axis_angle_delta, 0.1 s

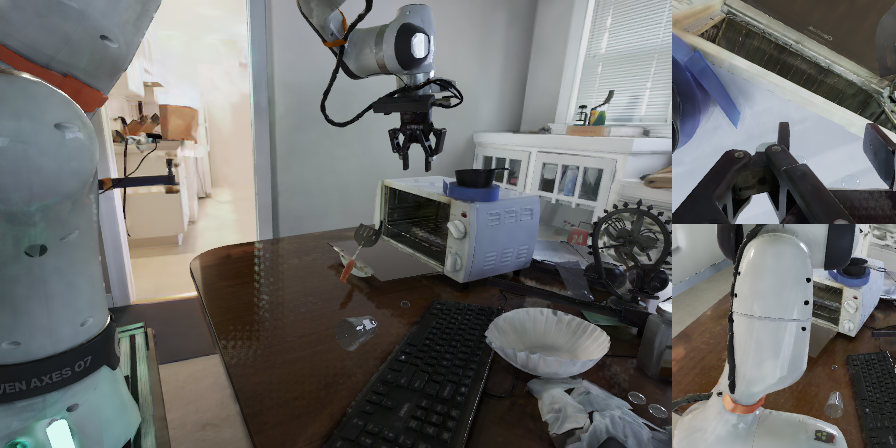R 715 235 255, 17 5 -98, -38 93 -2, 56. Camera 90 -432 354, 49 83 -27, 86 -50 1

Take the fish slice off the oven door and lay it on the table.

position: -5.2 -0.8 -0.4; rotation: -0.07 0.21 0.98 4.4; gripper: 5.5
